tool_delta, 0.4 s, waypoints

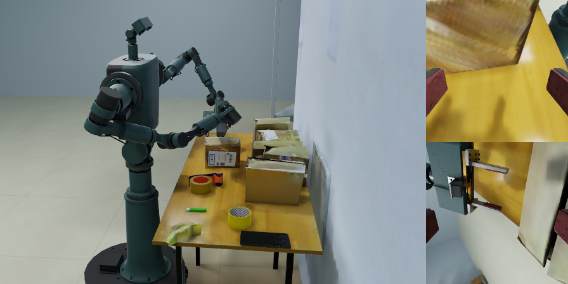R 29 654 2025, -6 58 81, 5 81 -58, 86. L 12 745 2145, -10 57 -82, -99 0 12, 72. Camera 850, 0 34 94, 100 0 0

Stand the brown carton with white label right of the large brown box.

R493504502500500499500 L500500500500500500499
